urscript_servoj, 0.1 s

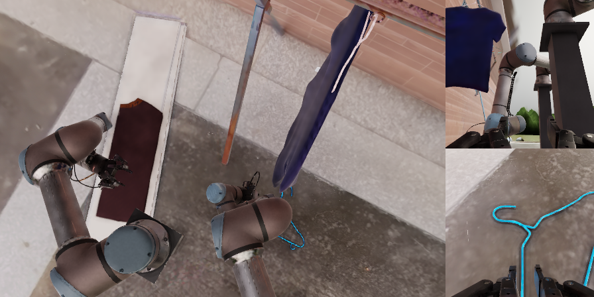R joints 138 14 70 -160 -121 -65, 338 70 66, 26 -48 -84, -88 -47 0, 25. L joints 150 25 43 -38 -119 17, 138 548 288, 6 -90 44, -100 -6 0, 51. Camera 154 128 1957, 16 9 -98, 49 -87 0
servoj([2.4145, 0.2461, 1.2143, -2.8012, -2.1142, -1.1424]) # right
rq_move(184) # right
servoj([2.6154, 0.4412, 0.7560, -0.6579, -2.0852, 0.2970]) # left
rq_move(106) # left

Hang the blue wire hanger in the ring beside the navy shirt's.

servoj([2.4036, 0.3477, 1.0829, -2.7794, -2.1097, -1.1461]) # right
rq_move(103) # left
